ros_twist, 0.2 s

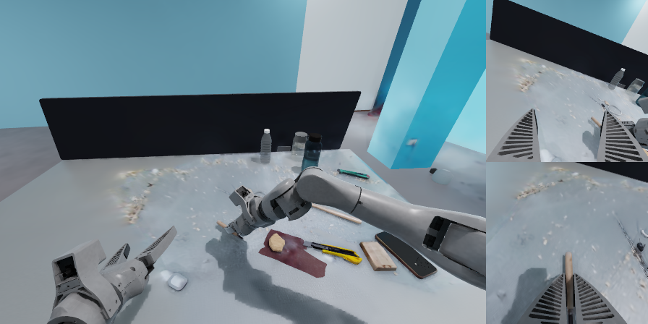R 377 70 35, 42 47 -77, 76 -65 1, 12. L 211 257 188, 93 0 -37, 12 -94 32, 119. Base. Camera -119 25 607, 86 -1 -51, -2 -100 -1

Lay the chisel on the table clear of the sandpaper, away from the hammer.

right_twist: {linear: {x: -0.018, y: 0.011, z: -0.033}, angular: {x: 0.00, y: 0.03, z: 0.01}}
right_gripper: {position: 0.000}
left_twist: {linear: {x: 0.000, y: 0.000, z: 0.000}, angular: {x: 0.00, y: 0.00, z: 0.00}}
left_gripper: {position: 0.119}
cmd_vel: {linear: {x: 0.000, y: 0.000}, angular: {z: 0.00}}
